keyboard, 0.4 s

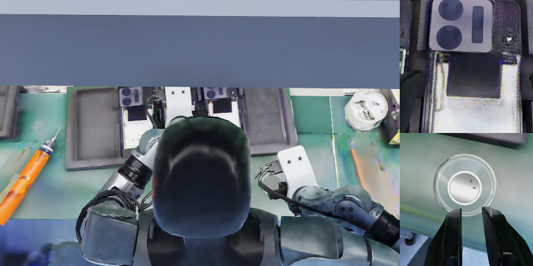R 169 943 235, -14 88 46, 96 1 27, 14. L -44 1006 419, -5 75 66, 100 0 8, 81. Camera 1044, 0 94 34, 100 0 0

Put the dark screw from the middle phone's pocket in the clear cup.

L> a1 f7
